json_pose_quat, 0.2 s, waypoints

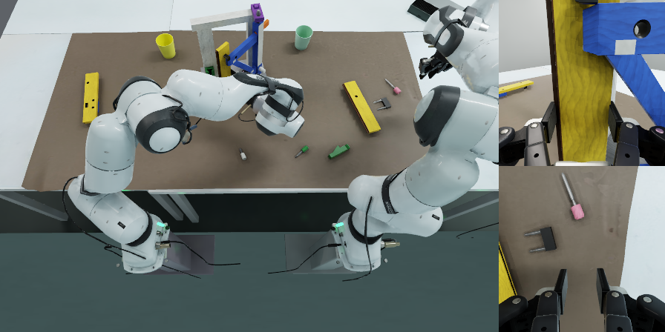R 505 -655 186, 10 0 -100, 8 -100 0, 31. L 511 88 179, 66 75 0, 75 -66 -1, 57. Camera -226 3 1034, 40 0 -92, -1 -100 0
{"right": {"position": [0.505, -0.655, 0.186], "rotation": [0.000, -0.998, -0.041, -0.050], "gripper": 0.031}, "left": {"position": [0.511, 0.088, 0.179], "rotation": [0.293, -0.644, -0.288, -0.645], "gripper": 0.057}}

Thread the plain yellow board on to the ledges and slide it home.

{"right": {"position": [0.505, -0.655, 0.185], "gripper": 0.032}, "left": {"position": [0.503, 0.097, 0.180], "rotation": [0.287, -0.648, -0.292, -0.643], "gripper": 0.017}}
